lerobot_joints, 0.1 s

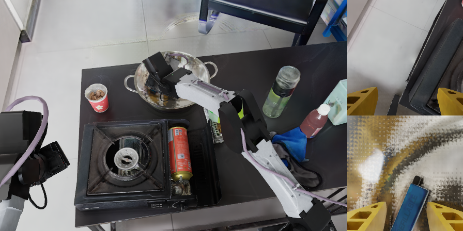R joints 31 155 134 -29 18 53, 595 -5 29, 69 6 -72, -33 -86 -39, 39. L joints -6 57 65 -70 -14 -26, 227 316 229, 48 20 -86, 40 -92 1, 59. Camera -88 66 826, 55 -10 -83, -18 -98 0
{"right_j1.pos": 30.7, "right_j2.pos": 154.7, "right_j3.pos": 134.1, "right_j4.pos": -28.6, "right_j5.pos": 18.0, "right_j6.pos": 53.0, "right_grip.pos": 42, "left_j1.pos": -6.2, "left_j2.pos": 57.4, "left_j3.pos": 65.1, "left_j4.pos": -69.9, "left_j5.pos": -14.0, "left_j6.pos": -26.3, "left_grip.pos": 63}

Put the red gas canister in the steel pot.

{"right_j1.pos": 30.8, "right_j2.pos": 151.1, "right_j3.pos": 132.5, "right_j4.pos": -30.3, "right_j5.pos": 17.8, "right_j6.pos": 53.0, "right_grip.pos": 43, "left_j1.pos": -6.2, "left_j2.pos": 57.4, "left_j3.pos": 65.1, "left_j4.pos": -69.9, "left_j5.pos": -14.0, "left_j6.pos": -26.3, "left_grip.pos": 64}
